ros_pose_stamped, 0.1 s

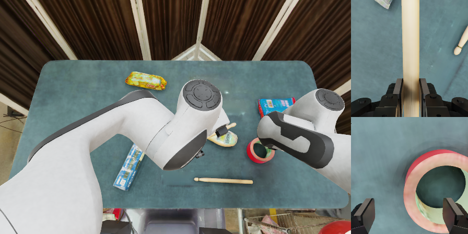R 464 -402 91, 0 0 -100, -97 23 0, 64. L 380 -74 217, -2 0 -100, -88 -47 2, 15. Camera 220 -35 847, 37 2 -93, 7 -100 1
right_pose: {position: {x: 0.4635, y: -0.4018, z: 0.0912}, orientation: {x: -0.622, y: 0.783, z: 0.002, w: 0.001}}
right_gripper: {position: 0.0642}
left_pose: {position: {x: 0.3798, y: -0.0742, z: 0.2169}, orientation: {x: 0.858, y: -0.514, z: -0.008, w: 0.007}}
left_gripper: {position: 0.0147}

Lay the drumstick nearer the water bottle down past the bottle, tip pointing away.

right_pose: {position: {x: 0.4636, y: -0.4019, z: 0.0913}, orientation: {x: -0.622, y: 0.783, z: 0.001, w: 0.001}}
right_gripper: {position: 0.0640}
left_pose: {position: {x: 0.3807, y: -0.0222, z: 0.2559}, orientation: {x: 0.886, y: -0.464, z: 0.000, w: 0.003}}
left_gripper: {position: 0.0001}
